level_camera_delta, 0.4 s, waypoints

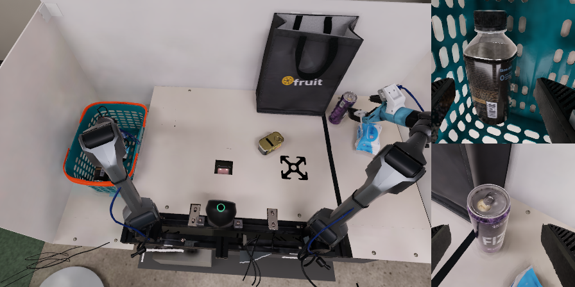R 557 786 622, -33 57 75, 89 -9 46, 96. L -457 1000 503, -32 94 -5, 95 32 -3, 84. Camera 1093, 0 87 50, 100 0 0

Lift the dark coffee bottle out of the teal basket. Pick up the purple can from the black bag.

R475535536488496507500 L476550498495500509499
